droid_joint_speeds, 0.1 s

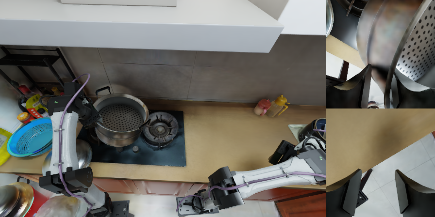R joints -84 88 106 -78 -31 -36, 101 -536 300, 56 -39 -73, -61 -79 -5, 58. L joints 9 98 121 -86 1 -27, 340 263 296, 45 5 -89, 53 -82 22, 30. Camera -75 -40 873, 65 -4 -76, -6 -100 1

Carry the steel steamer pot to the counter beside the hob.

[0.00, 0.00, 0.00, 0.00, 0.00, 0.00, 0.35, -0.77, -0.13, -0.11, -0.01, -0.19, -0.31, 1.00]
